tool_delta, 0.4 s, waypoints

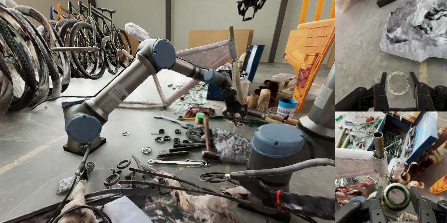R 417 -124 1003, 21 72 66, 97 -24 -4, 44. L 386 401 814, 14 65 -75, -86 46 24, 37. Camera 477, 0 38 93, 100 0 0

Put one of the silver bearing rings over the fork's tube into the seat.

R500500500500500500460 L474469492516477589463
